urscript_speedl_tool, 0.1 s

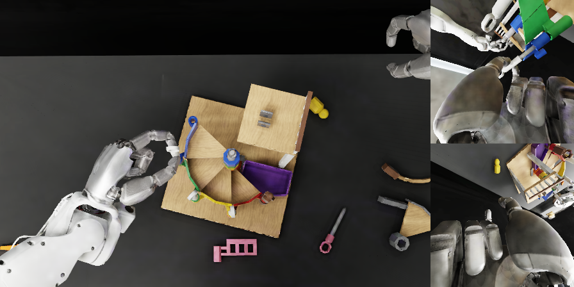R 308 780 316, -25 97 2, -8 0 -100, 33, tips -50 -73 197, -47 -114 196, -26 -77 96, -8 -80 90, 10 -86 79. L -70 825 154, 94 23 26, -27 -1 96, 11, tips -43 85 190, -42 104 190, -25 79 99, -6 81 93, 14 87 84. Camera 1030, 0 98 20, 100 0 0

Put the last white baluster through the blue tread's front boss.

speedl(in_tool([0.000, 0.000, 0.000, 0.00, 0.00, 0.00]), a=5) # right
rq_move(163) # right
set_thumb([0.000, 0.000, 0.000]) # right
set_index([0.000, 0.000, 0.000]) # right
set_middle([0.000, 0.000, 0.000]) # right
set_ring([0.000, 0.000, 0.000]) # right
set_little([0.000, 0.000, 0.000]) # right
speedl(in_tool([0.012, -0.003, 0.010, 0.01, -0.06, -0.07]), a=5) # left
rq_move(255) # left
set_thumb([0.000, 0.000, 0.000]) # left
set_index([0.000, 0.000, 0.000]) # left
set_middle([0.000, 0.000, 0.000]) # left
set_ring([0.000, 0.000, 0.000]) # left
set_little([0.000, 0.000, 0.000]) # left
